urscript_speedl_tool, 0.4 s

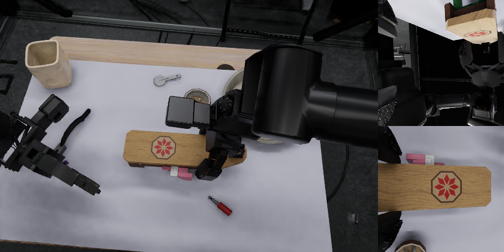R 22 671 233, -33 94 3, 7 -1 100, 76. L -183 598 128, 87 0 -49, -3 -100 -6, 82. Camera 759, 0 91 41, 100 0 0

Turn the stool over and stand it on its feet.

speedl(in_tool([0.020, 0.000, 0.008, 0.00, 0.00, 0.00]), a=5) # right
rq_move(149) # right
speedl(in_tool([0.000, 0.000, 0.000, 0.00, 0.00, 0.00]), a=5) # left
rq_move(0) # left
